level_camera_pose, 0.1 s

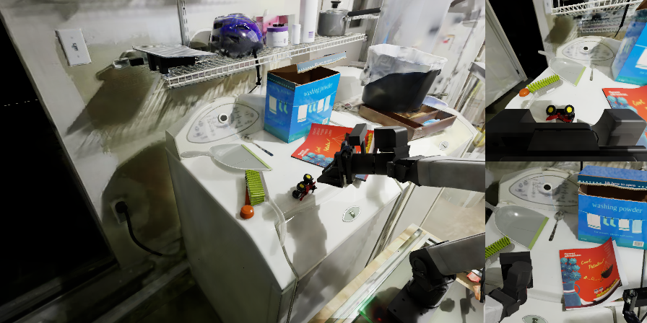R 242 470 598, -80 34 49, 54 4 84, 44. Camera 547, 0 57 82, 100 0 0
R561617400420534549554504584044

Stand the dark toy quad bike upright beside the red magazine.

R555616405420531551554501584044
